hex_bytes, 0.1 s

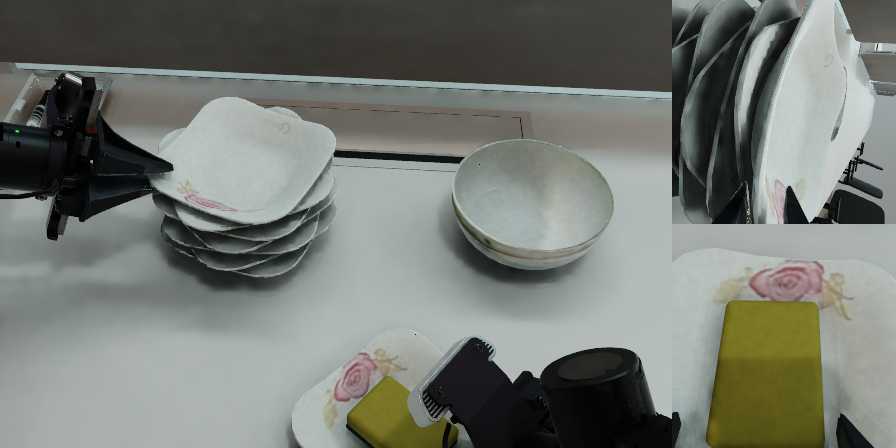R 81 572 276, -57 66 49, 66 1 75, 76. L -171 496 519, 86 43 28, 40 -90 14, 18. Camera 609, 0 74 68, 100 0 0

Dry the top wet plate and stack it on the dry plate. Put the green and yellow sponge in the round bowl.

80380283F7FA80A7F525F8048088047B68017FACED
